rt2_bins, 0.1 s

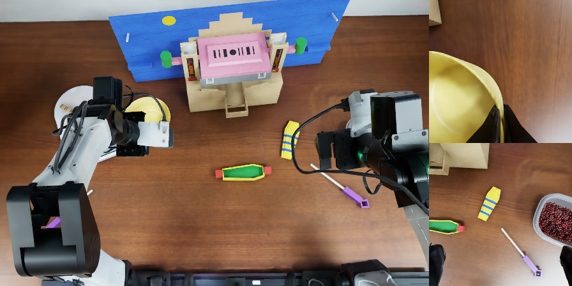R 274 -207 242, 52 8 -85, 16 -99 1, 94. L 343 212 71, 21 -28 -94, -98 -1 -21, 5. Camera 29 38 895, 35 1 -94, -1 -100 -1

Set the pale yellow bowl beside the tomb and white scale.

0 128 128 128 128 128 128 1 127 128 122 128 128 128 255
